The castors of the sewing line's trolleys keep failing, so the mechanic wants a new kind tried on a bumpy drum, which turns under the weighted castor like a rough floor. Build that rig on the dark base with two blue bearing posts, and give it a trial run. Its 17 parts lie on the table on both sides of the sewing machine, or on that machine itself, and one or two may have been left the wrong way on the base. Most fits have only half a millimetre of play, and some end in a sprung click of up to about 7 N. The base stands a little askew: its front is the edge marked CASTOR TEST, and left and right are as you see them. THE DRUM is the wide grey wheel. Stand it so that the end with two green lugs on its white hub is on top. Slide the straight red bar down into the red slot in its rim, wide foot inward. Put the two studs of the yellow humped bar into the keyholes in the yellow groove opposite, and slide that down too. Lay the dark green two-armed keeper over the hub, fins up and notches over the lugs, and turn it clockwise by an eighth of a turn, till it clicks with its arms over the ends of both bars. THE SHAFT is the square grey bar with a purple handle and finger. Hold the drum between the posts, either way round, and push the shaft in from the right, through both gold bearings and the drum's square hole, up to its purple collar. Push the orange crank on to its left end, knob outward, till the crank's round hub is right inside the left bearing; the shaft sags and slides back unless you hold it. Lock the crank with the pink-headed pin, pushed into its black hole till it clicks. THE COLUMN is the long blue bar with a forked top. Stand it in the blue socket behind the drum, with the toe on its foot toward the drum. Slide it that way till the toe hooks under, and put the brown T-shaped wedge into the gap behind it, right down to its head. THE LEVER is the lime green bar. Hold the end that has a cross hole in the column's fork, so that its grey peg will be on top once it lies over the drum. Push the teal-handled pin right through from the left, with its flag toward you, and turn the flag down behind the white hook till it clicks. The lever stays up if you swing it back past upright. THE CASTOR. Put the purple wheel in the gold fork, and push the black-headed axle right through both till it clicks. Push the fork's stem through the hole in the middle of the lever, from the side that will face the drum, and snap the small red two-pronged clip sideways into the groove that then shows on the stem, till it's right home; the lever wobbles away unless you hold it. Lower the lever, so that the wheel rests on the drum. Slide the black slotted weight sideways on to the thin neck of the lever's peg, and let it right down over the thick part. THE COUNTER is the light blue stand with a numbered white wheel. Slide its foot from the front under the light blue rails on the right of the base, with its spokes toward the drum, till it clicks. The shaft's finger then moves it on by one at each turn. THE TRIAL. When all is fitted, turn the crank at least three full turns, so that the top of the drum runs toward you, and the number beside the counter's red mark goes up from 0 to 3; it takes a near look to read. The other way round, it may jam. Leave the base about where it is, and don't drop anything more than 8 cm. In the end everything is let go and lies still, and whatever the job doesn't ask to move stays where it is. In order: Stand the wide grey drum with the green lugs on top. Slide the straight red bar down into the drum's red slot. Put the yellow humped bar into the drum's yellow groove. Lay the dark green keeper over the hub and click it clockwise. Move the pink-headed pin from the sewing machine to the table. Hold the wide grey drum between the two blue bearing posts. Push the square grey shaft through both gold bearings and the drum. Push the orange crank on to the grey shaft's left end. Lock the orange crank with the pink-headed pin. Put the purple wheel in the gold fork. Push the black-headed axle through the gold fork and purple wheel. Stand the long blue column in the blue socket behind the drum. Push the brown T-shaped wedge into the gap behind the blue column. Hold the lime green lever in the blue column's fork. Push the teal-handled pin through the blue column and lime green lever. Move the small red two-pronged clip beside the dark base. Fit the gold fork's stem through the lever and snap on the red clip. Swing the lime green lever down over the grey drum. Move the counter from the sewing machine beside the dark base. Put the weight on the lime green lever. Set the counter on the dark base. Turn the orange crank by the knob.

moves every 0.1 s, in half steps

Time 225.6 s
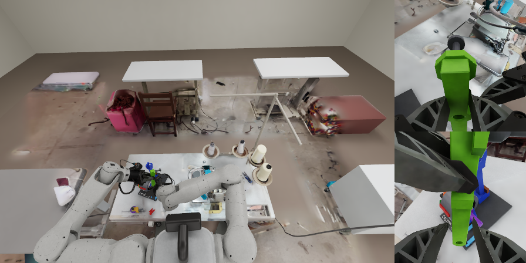C548 R429743359449568552584525548032e539692344 L432732367568569524555475420020e365685275

R482532521
R486526516
R493514507497500499476
R498506501497500499476
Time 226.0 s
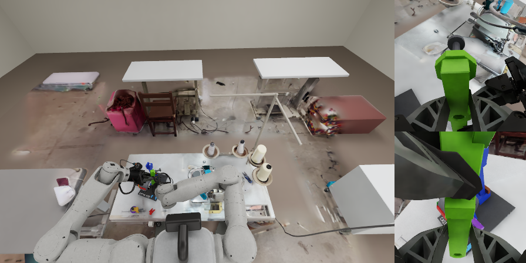C548 R427747362450569552584525548021e537694344 L432732367568569524555475420020e365685275

R499502498500500500486
R500502500500500500489
R500502500500500500489
R500502500500500500489
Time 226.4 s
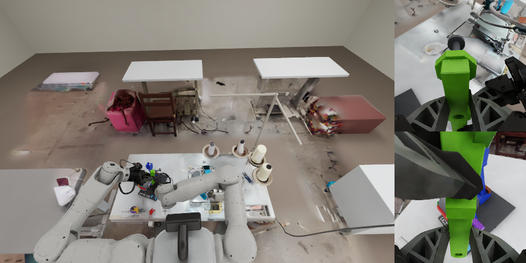C548 R427747362449569552584525548020e537694344 L432732367568569524555475420020e365685275

hold
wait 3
L501500502500500500514
L501500502500500500514
L500500500500500500511
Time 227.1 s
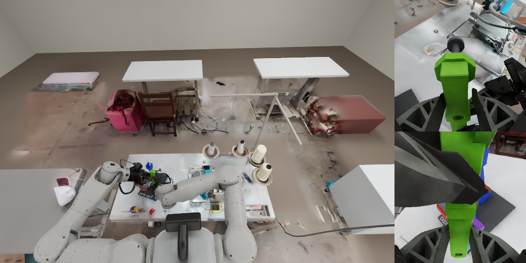C548 R427747362450569552584525548020e537694344 L432732367568569524554474420032e365685275

hold
hold
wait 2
L492494498
L485486495
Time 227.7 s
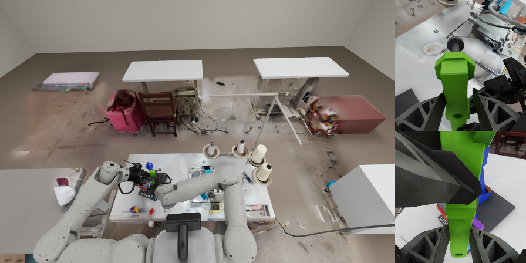C548 R427747362450569552584525548020e537694344 L431732367568569524554474420033e365686274

L462482493499498503500
L445482492499496506500
R496496505504496500490 L429526504497492511500
R490494511508492497490 L422568516496490517500
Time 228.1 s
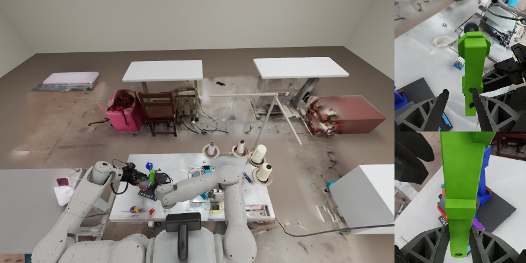C548 R426747362449568552583524550020e537693344 L419733367563573526559478422033e365686272

R481492526519482493490 L418598516491490520500
R474488538529474489490 L417602519490490522500
R466486555542466483490 L418602523490490522500
R456482565549460481490 L420600527491492520500
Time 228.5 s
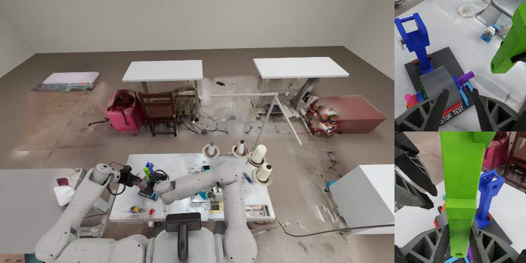C548 R419744370442560555571503571020e534688344 L402752372549583527567484427033e366686276

R453480572553456479490 L421598535491492520500
R452478577556454477490e480472498 L419598541492490521500
R459480573553458479490e479480497 L423596546492490521500e515522569
R463486566543462482490 L425596549491490520500e522532576
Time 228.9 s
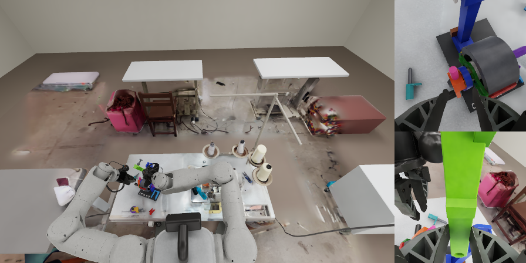C548 R410739382432548555545468583020e530683344 L387767381536589527573491432033e367687287

R475494554534472486490 L432600550492492517500
R485500547526482489490 L430598551491492520500
R494514528513490494490 L440580547492494517500
R501520521 L452568540494494513500
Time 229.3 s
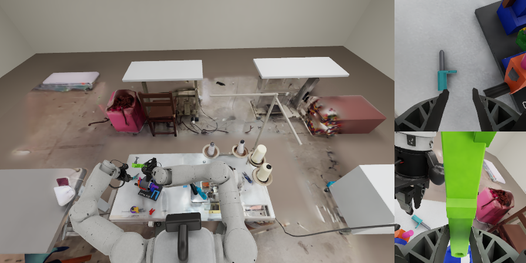C548 R406739391427544553529450582020e526679343 L373784392523594525578498437033e374693303

R504518510 L469548526496496509500
R501510502e504514502 L482534513496498505500
L493518504
L499510498
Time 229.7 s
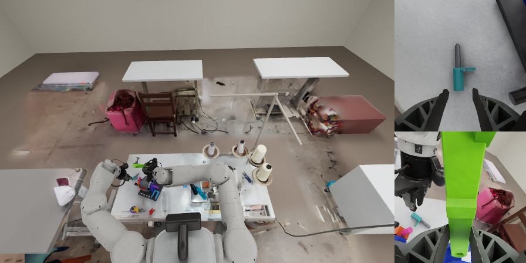C548 R406741392427544553529450582020e526681344 L368791396518595524579500439033e380697311

L503504498
L502504499
L502504499
L502504496
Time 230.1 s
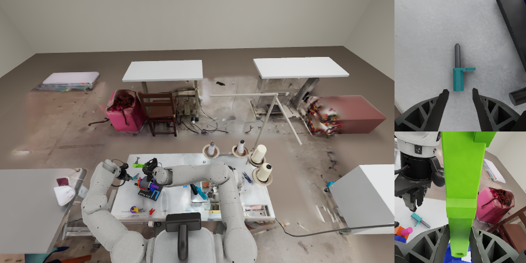C548 R406741392427544553529450582020e526682344 L368791396518595524579500439033e380698311

hold
hold
hold
hold
L499512503
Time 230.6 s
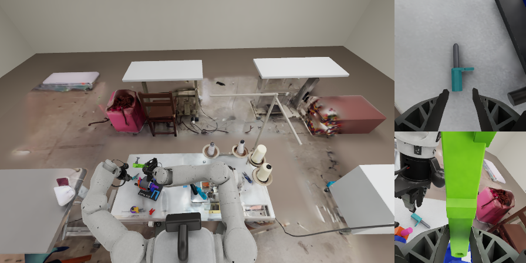C548 R406741392427544553529450582020e526682344 L368791396519595523579500439033e380698311

L501526506
L508540509
L512546511
L511542510
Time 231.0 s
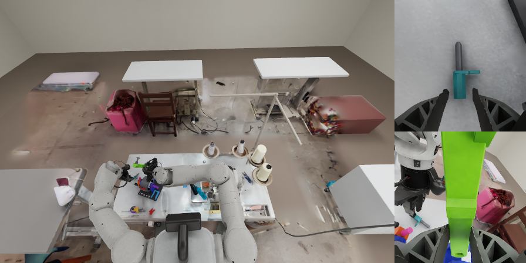C548 R406741392427544553529450582020e526682344 L369799397518595524579500439033e384703315

L510536508
L508520505500500500473
L506508501500500500473
L501500502500500500484
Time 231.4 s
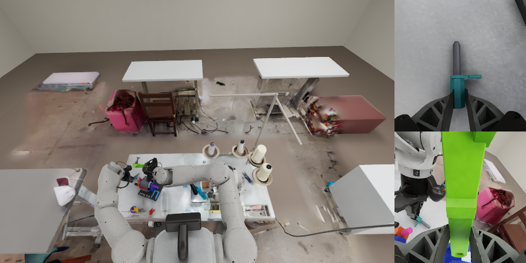C548 R406741392427544553529450582020e526682344 L369803398518596523579500439015e388706318

L501498502500500500492
L504498502500500500492
L504498502500500500492
L499498503
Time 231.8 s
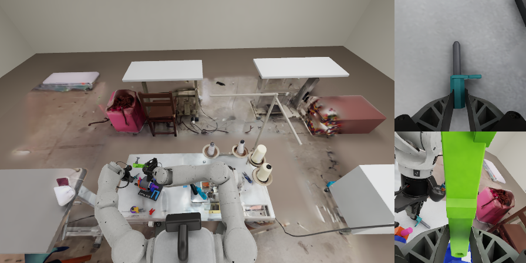C548 R406741392427544553529450582020e526682344 L370803398518596523579500439015e388706318

hold
hold
hold
hold
L502488499
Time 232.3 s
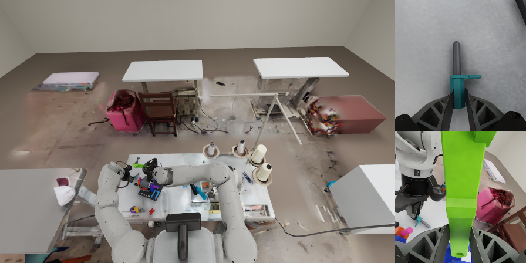C548 R406741392427544553529450582020e526682344 L370802398518596523579500439015e387705317

L500474500
L501452497504510500490
L506438491509518499490
L518430487522538498490
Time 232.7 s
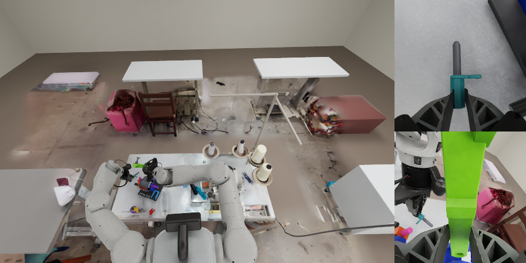C548 R406741392427544553529450582020e526682344 L373793397522594526572502430015e381699312

L526430481532556499490
L531428485538564500490
L536422497543568501490
L536420508547568504490e476494454
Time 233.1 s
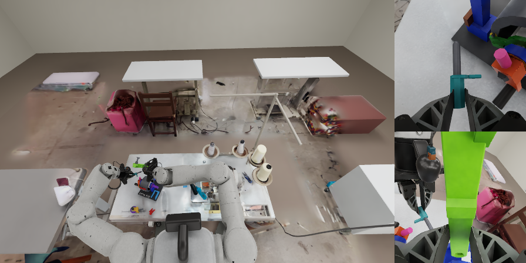C548 R406741392427544553529450582020e526682344 L380778396537585537530527409015e373692301

L536420515550566504490e484502467
L538426523550562504490
L535430530549560507490
L528440537544548506490
